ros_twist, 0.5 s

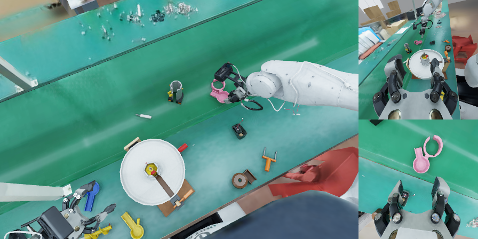R 470 -361 101, 33 13 -94, 37 -93 0, 77. L 299 183 321, 33 -93 -14, -94 -30 -18, 67. Camera 216 4 910, 29 -14 -95, -44 -90 0

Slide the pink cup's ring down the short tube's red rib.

right_twist: {linear: {x: 0.047, y: -0.007, z: -0.077}, angular: {x: -0.11, y: 0.10, z: -0.09}}
right_gripper: {position: 0.078}
left_twist: {linear: {x: 0.047, y: 0.097, z: -0.025}, angular: {x: -0.13, y: 0.13, z: 0.17}}
left_gripper: {position: 0.067}
